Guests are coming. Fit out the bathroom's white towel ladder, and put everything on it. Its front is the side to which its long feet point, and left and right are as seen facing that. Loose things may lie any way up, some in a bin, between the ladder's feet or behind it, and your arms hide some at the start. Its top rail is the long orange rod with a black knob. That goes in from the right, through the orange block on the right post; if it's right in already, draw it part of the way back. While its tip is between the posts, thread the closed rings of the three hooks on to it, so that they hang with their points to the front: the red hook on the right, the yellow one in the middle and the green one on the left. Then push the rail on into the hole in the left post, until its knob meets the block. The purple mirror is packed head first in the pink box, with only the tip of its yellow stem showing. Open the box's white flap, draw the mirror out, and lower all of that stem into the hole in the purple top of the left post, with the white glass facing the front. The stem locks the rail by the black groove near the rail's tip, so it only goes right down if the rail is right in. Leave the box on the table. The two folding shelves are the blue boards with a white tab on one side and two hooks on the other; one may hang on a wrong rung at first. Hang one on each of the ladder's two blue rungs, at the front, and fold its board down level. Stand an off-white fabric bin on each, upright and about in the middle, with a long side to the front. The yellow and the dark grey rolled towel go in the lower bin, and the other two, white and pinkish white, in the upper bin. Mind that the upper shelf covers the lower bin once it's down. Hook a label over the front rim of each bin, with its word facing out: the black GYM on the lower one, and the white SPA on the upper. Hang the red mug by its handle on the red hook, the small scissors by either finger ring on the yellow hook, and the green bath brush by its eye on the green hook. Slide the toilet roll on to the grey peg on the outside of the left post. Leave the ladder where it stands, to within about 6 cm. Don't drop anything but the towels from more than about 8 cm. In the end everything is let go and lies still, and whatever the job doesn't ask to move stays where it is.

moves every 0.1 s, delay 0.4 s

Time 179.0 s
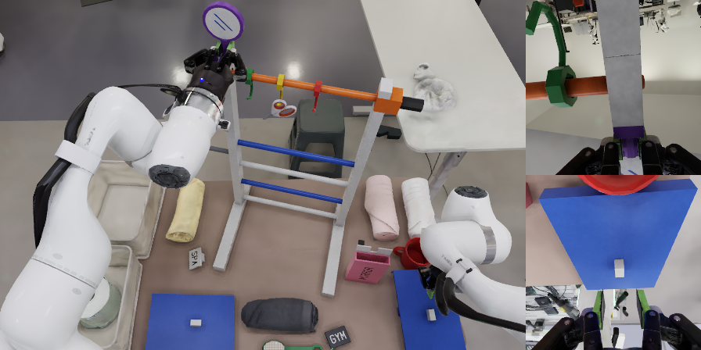C557 R619780328502592461600500505042e619679242 L481644424524500597403500524019e409681273

R500521490 L492500475
R500514494 L493502482
R500507497 L497504487
R500508496 L497502485
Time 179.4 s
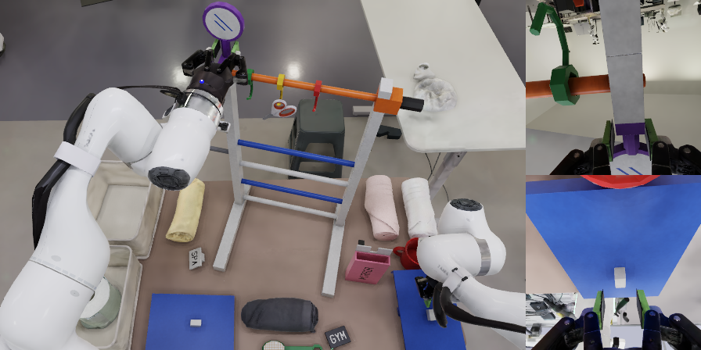C557 R619790324501592461600500505042e619679242 L480643421524500597403500524038e408680272

R500508497 L495499487
R500506498 L497502491
R500504499 L499502494
R500505498 L499501496
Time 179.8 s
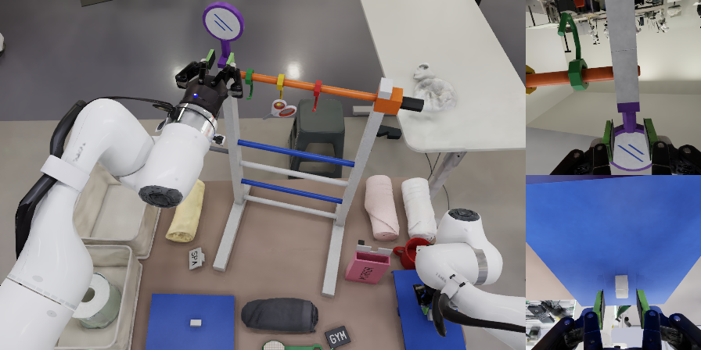C557 R619796321501592461600501504042e619679242 L478643413524500597403500524038e403677264

R500506497 L499501498
R501508497
R501507498
R500503499
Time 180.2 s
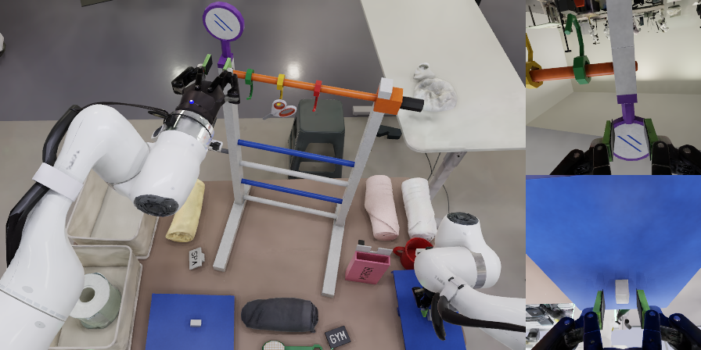C557 R619798320501592461600501504042e619679242 L477643410524500597403500524038e401676260

hold
R500499500500500500460
R500499500500500500460
R500499500500500500461
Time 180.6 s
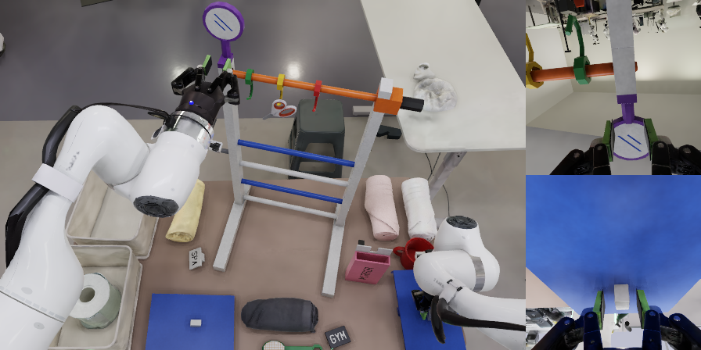C557 R619801319501592461600501504042e619679242 L477644409524500597403500524038e401676260

R500500500500500500472
R500500500500500500482
R500500500500500500483
R500500500500500500483
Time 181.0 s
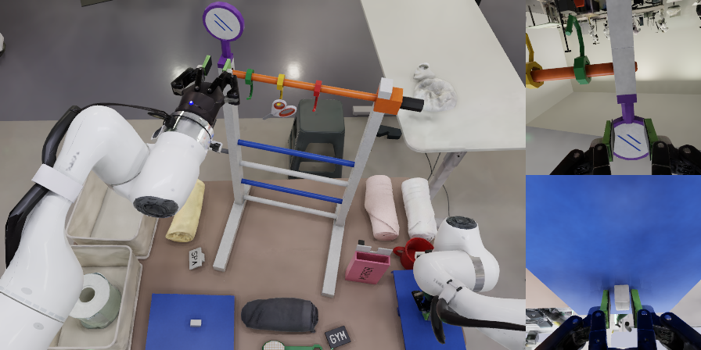C557 R619801319501592461600501504023e619679242 L477644409524500597403500524038e401676260

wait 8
R500485500 L492504496497496494500
R499470499 L485509493494492489500
R500472500 L489507492495493493500
R501477506504500498490 L490509495495494493500
R500477514508500495490 L486514500494492489500
R499477512507500496490 L489511498495494492500
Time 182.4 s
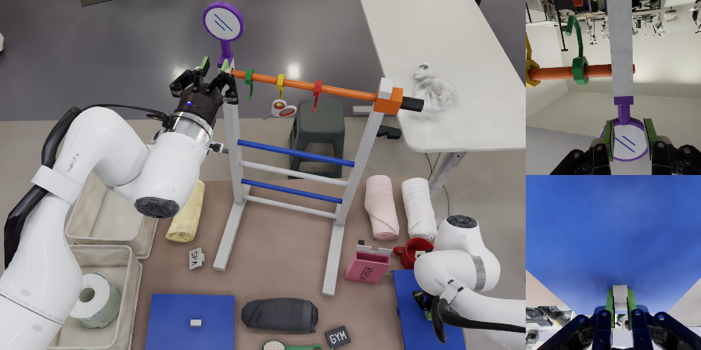C557 R619798319501592461600501504017e620679241 L475645409520502598402507520038e400676259

R500481514509501496490 L489510497495493492500
R501486525514502493490 L484515501493491488500
R498487520511501495490 L490513500495493492500
R499487515510501495490 L492511499496494492500
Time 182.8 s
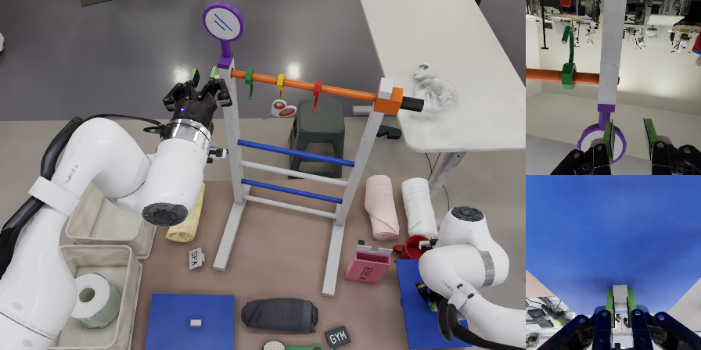C557 R618787323504595468600497504017e622681234 L469649407510507599403521508038e398675255

R501485524514502493490 L486516501495491489500
R498486519511501494490 L490515501495493493500
R498488515510501495490 L491514501496493492500
R500484525514501494490 L486517502494490488500
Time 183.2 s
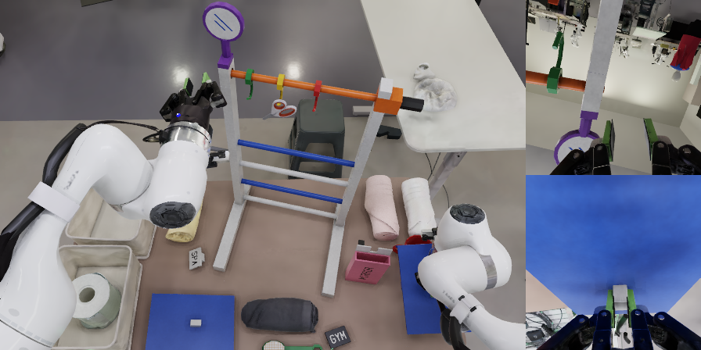C557 R618781331510598482599490501017e623682228 L464654407501514599406534496038e398675253

R498486519511500495490 L490514502496493493500
R498488514510501495490 L492514501496494493500
R498483524515502493490 L486519502495490488500
R496485518512500495490e490500492 L491516502496493492500
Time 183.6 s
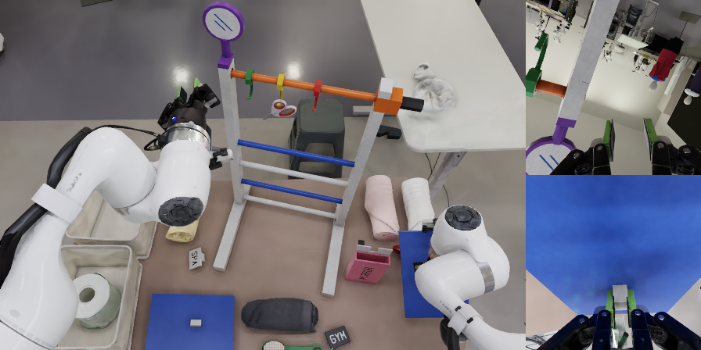C557 R618776338517598496598483497017e623683225 L460659407493519598412545484038e398675252

R496487514510500496490 L493514502497494493500
R496481523515501495490 L487520502495490489500
R487476527519500493490 L483527502493487487500
R484481523518500493490 L487526502494488487500
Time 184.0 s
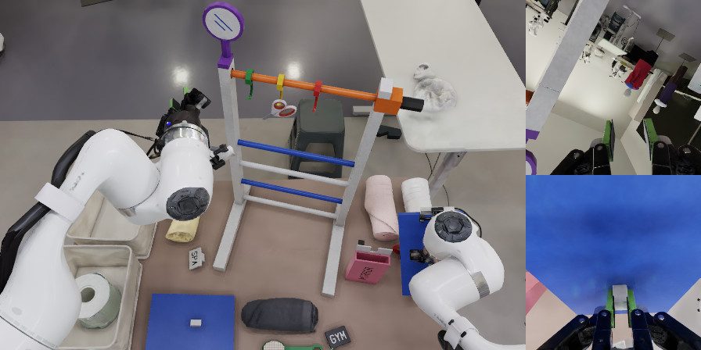C557 R616768349526595518596475491017e621684221 L453667407482529594424556468038e398675252

R492489514511500496490 L493514502497493493500
R487491510510500497490 L494513502498494494500
R477488513513499498490 L491517500497491490500
R475489512513499497490 L491518501496492492500
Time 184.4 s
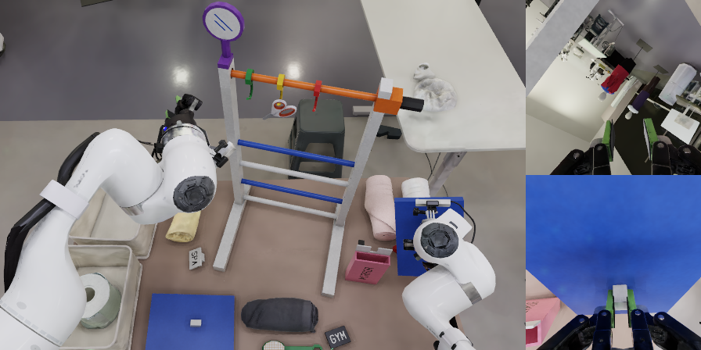C557 R612760358533586538594471484017e618684219 L447676408474539588440565454038e399675253

R477496506509499498490 L493514502497494493500
R473496506509498499490 L492514501497493492500
R464496505510498500490 L491517500496492492500
R477498504507499500490 L496512501497495495500
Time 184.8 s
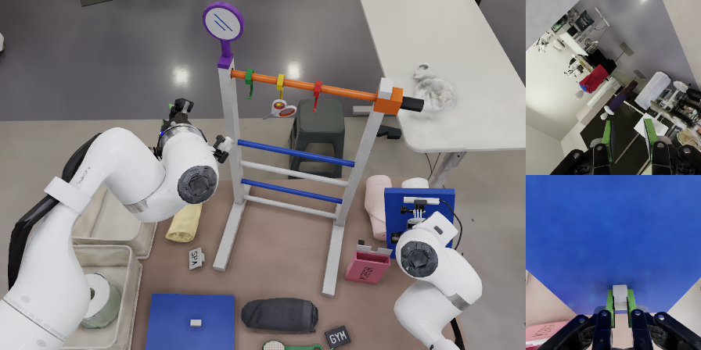C557 R604755363536577553593470480017e615684217 L443683408468545583454570445038e400675255

R477499506505499500490 L496511501498495495500
R472500508505499500490 L494514500498493493500
R463500509506499500490e481493512 L491518501497492492500
R476500507504500501490e485495508 L496512501497495495500
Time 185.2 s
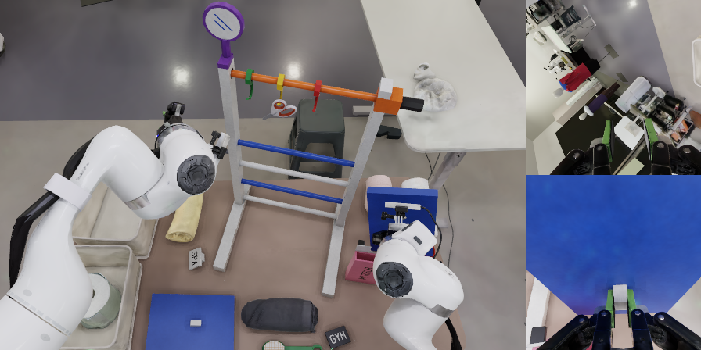C557 R593753364535570562594473478017e613684217 L439689407465552578467571438038e400675256

R478500509503500501490 L495511501497494495500
R472501510503499502490 L494513500497492493500
R462502512504499502490 L493518501497492492500
R476503509 L496512501498495495500
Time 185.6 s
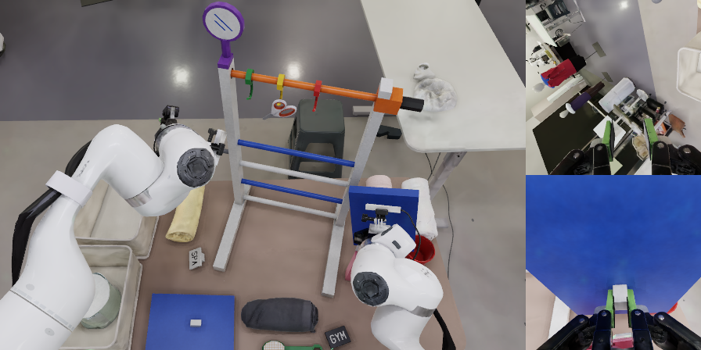C557 R580753367534565568594475477017e608682220 L436695407462558572481572433038e401676258

R478503508502500501490 L495511500498495495500
R473504509503500502490 L494514499497493493500
R463506511503500502490 L493518500497492492500
R476505509 L496512502498494495500
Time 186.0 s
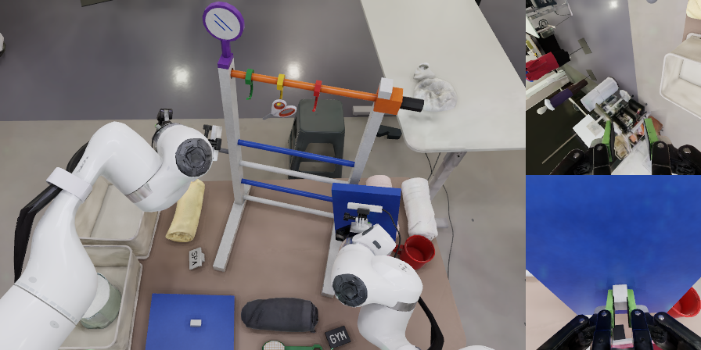C557 R568754370531563572595479477017e604680226 L433701407460564566495571429038e402676260

R478504509502500501490 L497511500498494495500
R473506509503500502490 L495514499497492493500
R465510511503500503490 L493517500496492492500
R477507510 L496512502498495495500
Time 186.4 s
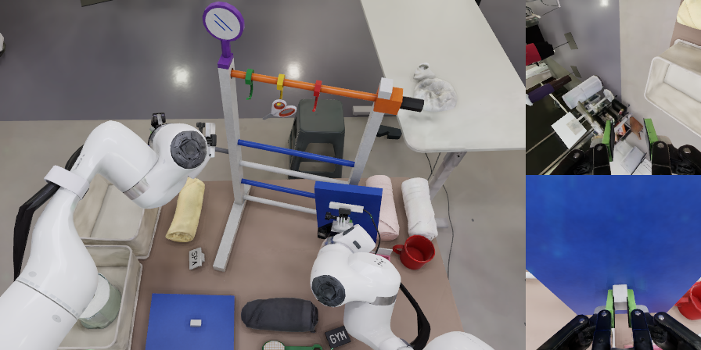C557 R556756373529561574596483476017e600678233 L430707406460569560509568428038e402676261

R478505510502500502490 L497511501498494495500
R473507511502500503490 L496514499498492493500
R465512514502499503490 L493517500497492493500
R478508512 L496511501498495495500
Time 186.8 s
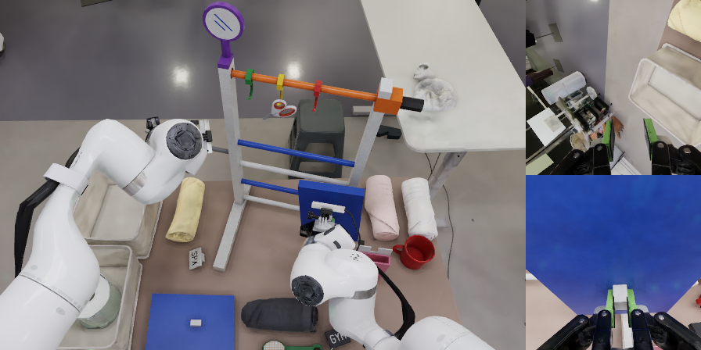C557 R545759376527560576596487475017e596677241 L427712406460575553523564427038e403677263

R480506512502500502490 L497511500498494495500
R475507514502500503490 L496513499497492493500
R467513518502499503490 L494517500496491493500
R478510514 L497511501498495495500
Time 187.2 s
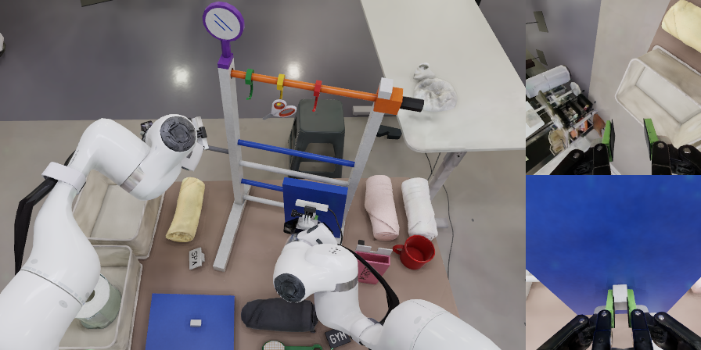C557 R534762380524559577597492476017e592677251 L424718405461579547536560429038e403677265

R483506517502500502490 L497513500498493494500
R482506523502500502490 L494518499497489491500
R482509524501499502490 L493518500496491493500
R494506524 L495518501497491492500
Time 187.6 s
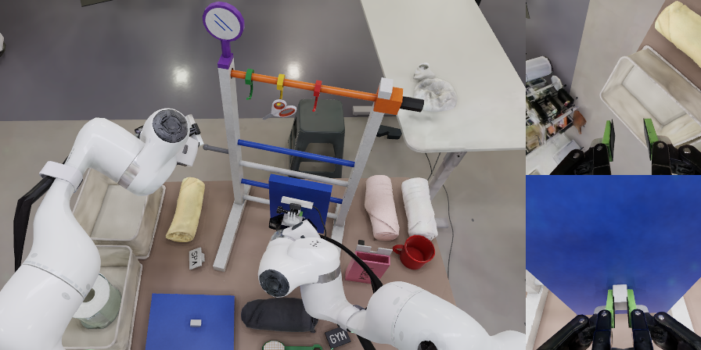C557 R524765384522558579597496476017e588678260 L422723405463584540548554431038e403678267

R505498524 L495520498496487490500
R504499517 L489525499495485489500
R499504507 L491526501495485489500
R497502498 L494524500495486489500
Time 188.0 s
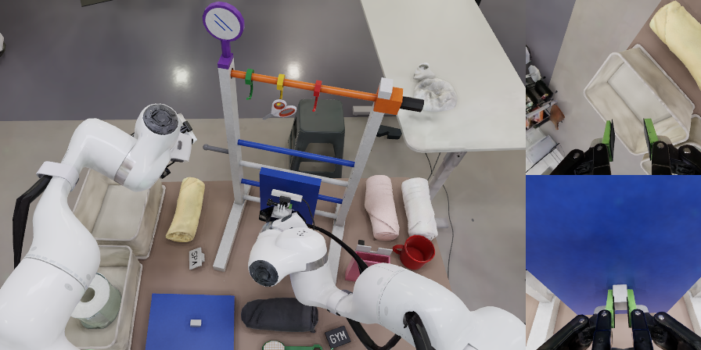C557 R517768393520557580597499476017e585682271 L419731404467589531564546438038e404679270

L492523500495486489500
L492523500496485490500
L494523500495485490500
L498513501497492494500
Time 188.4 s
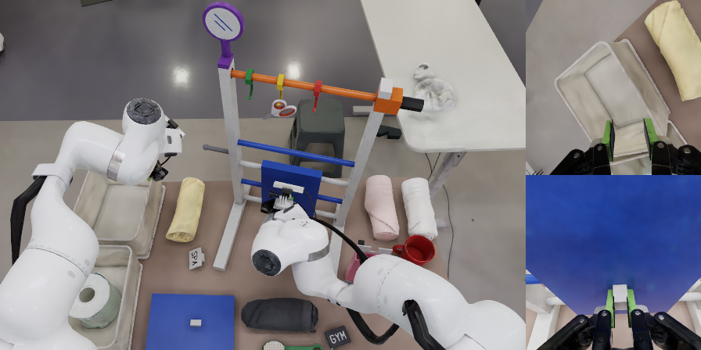C557 R518768399519557580597500477017e585683274 L415741403476595519582531452038e403680274

L497511502498494494500
L498511500498492494500
L495515500497491493500
L498509502498495496500
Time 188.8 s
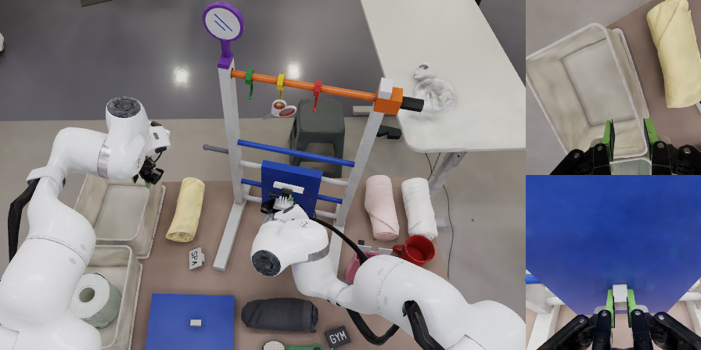C557 R518768398520557580597500476017e585683274 L411751402486599508594516469038e403682278

L501505502499496497500
L500505501499496497500
L498508501498496496500
L498508502498496496500
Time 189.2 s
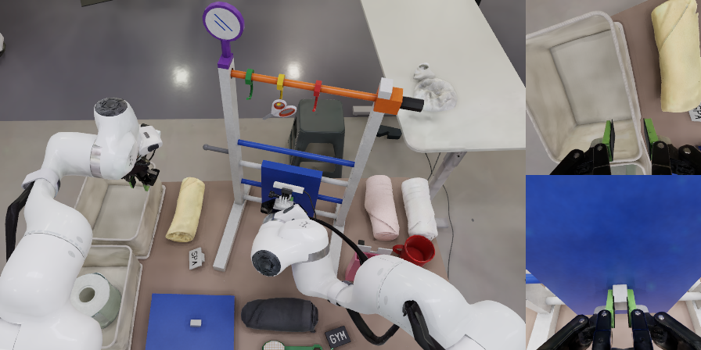C557 R518768398520557580597500477017e585682274 L408755401493600504598507480038e402683280

L500507502499496497500
L500506502499496497500
L500505501499497497500
L499503502
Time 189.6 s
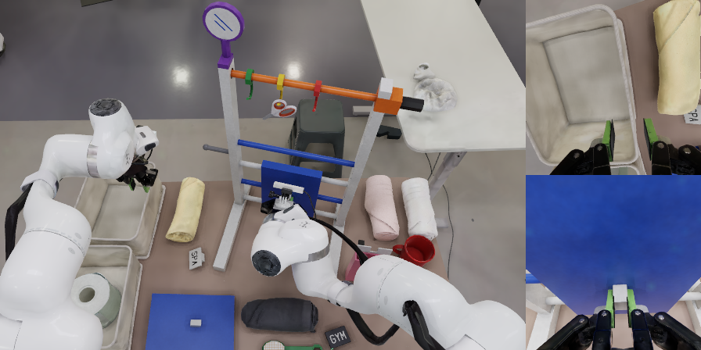C557 R518768398519557580597500477017e585683274 L408758401497600501599503486038e402684282

hold
L502499501
L502499501
L502499501
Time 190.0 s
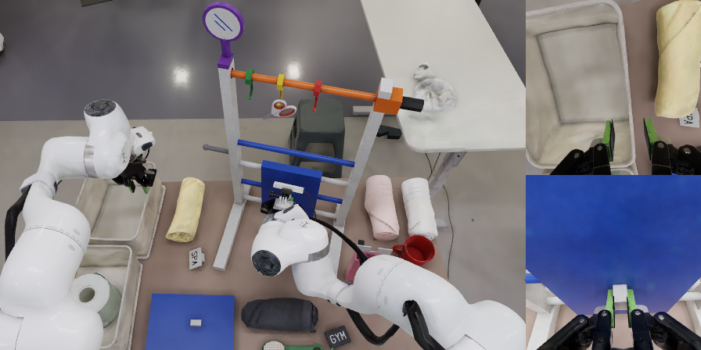C557 R518768398519557580597500477017e585683274 L407760401501600499600499492038e401684283

hold
hold
R501500503
R501500506
R501500506
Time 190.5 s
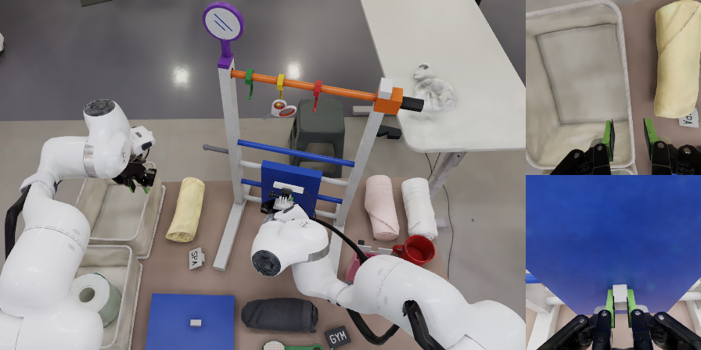C557 R518768398519557580597500477017e585683274 L407760401501600499600499492038e401684283

R501500506
R501500506
R501500505
R501500505
R502499506501501500490
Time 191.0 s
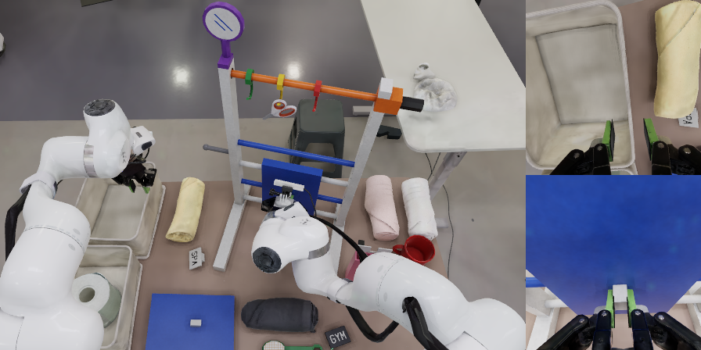C557 R519768400520557580597500476017e584683275 L407760402501600499600499492038e401684283

R501499506
R500500500500500500490
hold
hold
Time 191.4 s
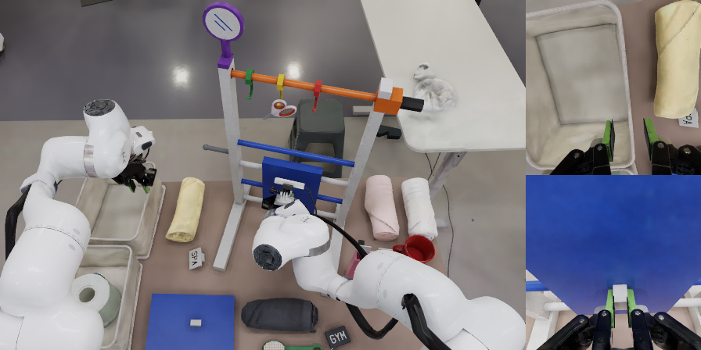C557 R519768402520557580597500476017e584683276 L407760402501600499600499492038e401684283

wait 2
R501507500
R501514500
R500519500
R499518500
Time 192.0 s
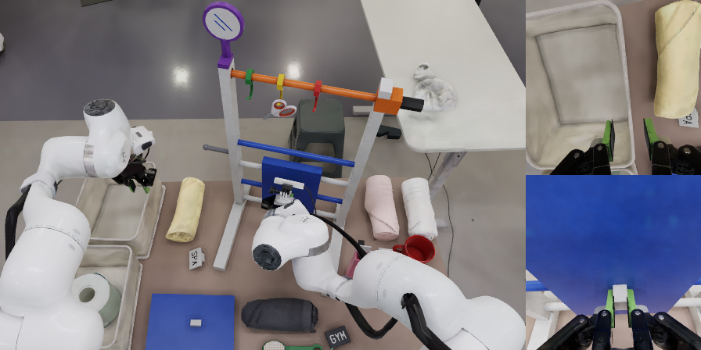C557 R519769402519557580597500476017e584684276 L407760402501600499600499492038e401684283

R498510495507500499490
R497505489513500497490
R496503485516501496490
R496503486515501497490
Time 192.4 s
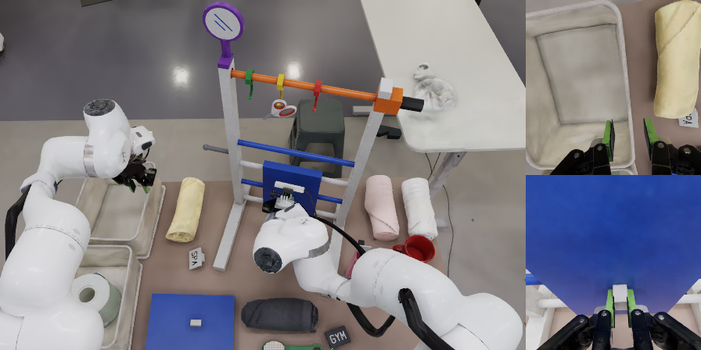C557 R519774402520557580597499476017e584684278 L407760402501600499600499492038e401684283

R496504488514500497490
R496505488514500497490
R496506487514500497490
R496506487514500497490
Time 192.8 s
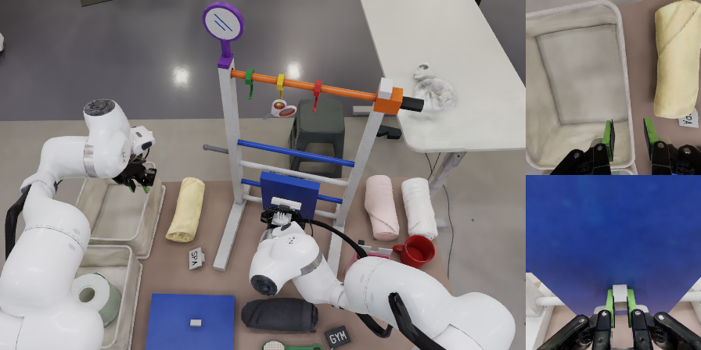C557 R518777397522542588597500476017e581685278 L407760402501600499600499492038e401684283

R497504492509500498519
R498501498503500500519
R499499501500500501519
R500500500500500500510
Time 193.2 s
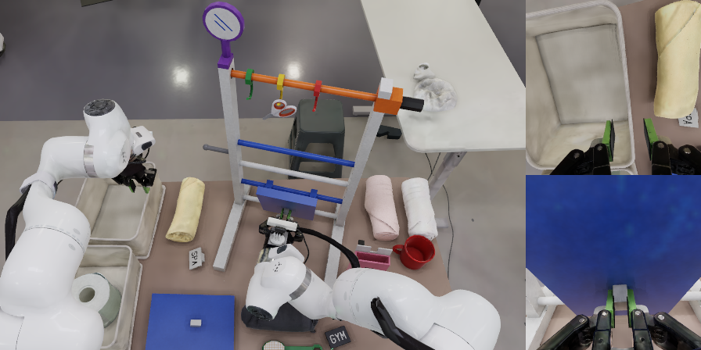C557 R517779393523523595597499476017e578686278 L407760402501600499600499492038e401684283

hold
hold
hold
hold
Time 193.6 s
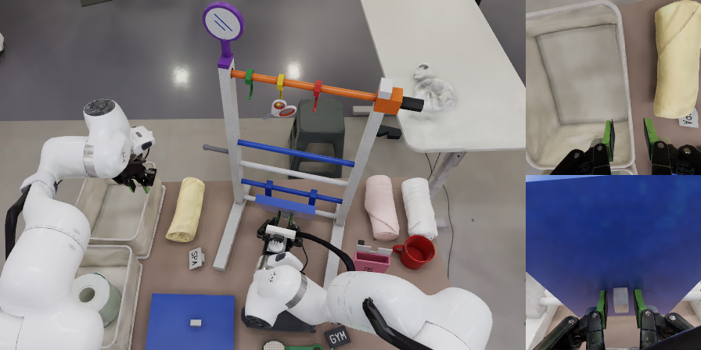C557 R517779392523518596597500476035e576687279 L407760402501600499600499492038e401684283

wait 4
R496497486
R492494472
R493493469
R494480473495503500464
R493469476491504499464
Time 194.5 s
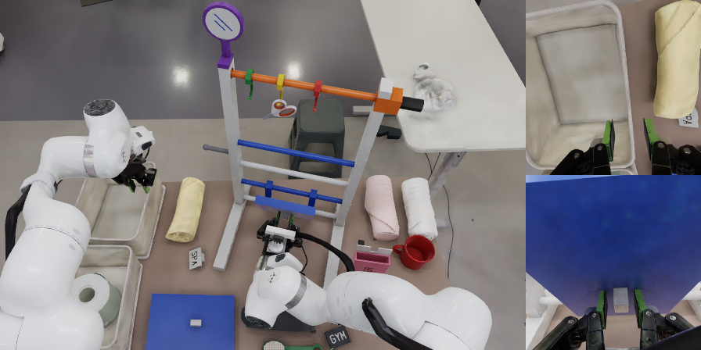C557 R517779391523518596597500476035e576687279 L407760402501600499600499492038e401684283

R488452475487504499467
R491452477486505500478
R493452488483504502488
R493451493482502502500
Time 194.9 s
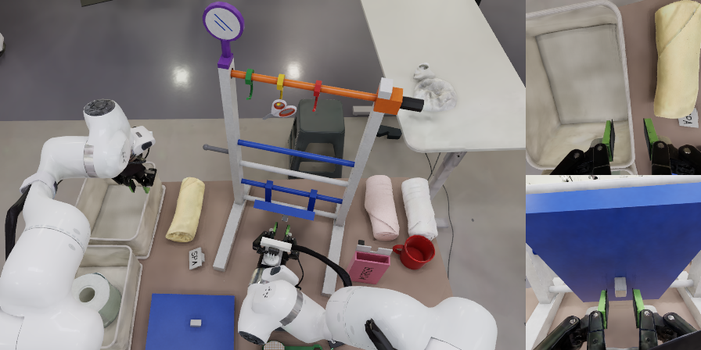C557 R513774379525521594597499474027e577684272 L407760402501600499600499492038e401684283

R499456505482500505500
R502464515483499507500
R507476524483497508500
R510482524483497509500
